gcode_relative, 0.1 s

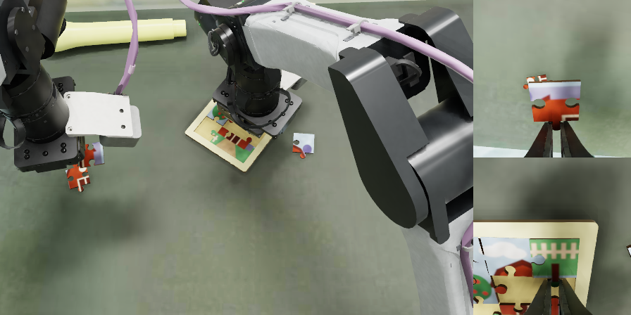R 337 -11 17, 1 1 -100, -57 -82 -2, 5. L 246 214 125, -2 1 -100, -98 -19 2, 5. Camera -18 -13 718, 40 4 -92, 2 -100 -3

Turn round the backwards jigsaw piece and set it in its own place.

T1 G91 G1 X1.3 Y1.9 Z3.0 A-0.1 B-0.5 C3.0 S0.0
T2 G91 G1 X0.0 Y0.0 Z0.0 A0.0 B0.0 C0.0 S0.9
